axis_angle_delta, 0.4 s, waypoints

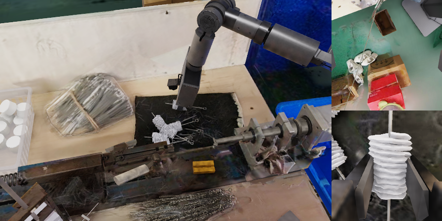R 602 -117 52, 12 14 -98, 72 -69 -1, 21. L 350 482 447, -8 -5 -100, -66 -74 9, 80. Camera 120 273 767, 52 -36 -77, -57 -82 0

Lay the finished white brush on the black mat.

right position: 0.8 -1.7 -1.0; rotation: -0.43 0.07 -0.90 1.7; gripper: 1.7
left position: 0.0 0.0 0.0; rotation: 0.67 0.74 0.06 0.1
